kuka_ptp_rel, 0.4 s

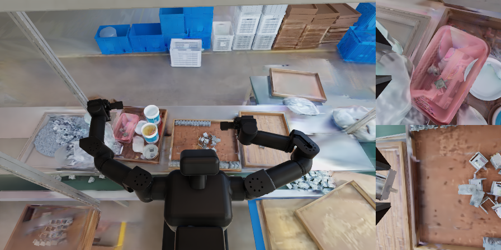R joints -99 -68 99 -140 6 75 81, 393 -283 280, 18 -11 -98, 98 -4 18, 44. L joints -85 62 -77 -51 -13 7 -76, 546 616 269, 22 18 -96, -92 -29 -26, 34. Camera -198 20 1274, 56 3 -83, 1 -100 -2

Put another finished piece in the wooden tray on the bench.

R: PTP_REL {A1 -0.04, A2 -0.47, A3 0.44, A4 0.60, A5 -0.75, A6 -0.67, A7 -1.12}
R: GRIP(33.3)
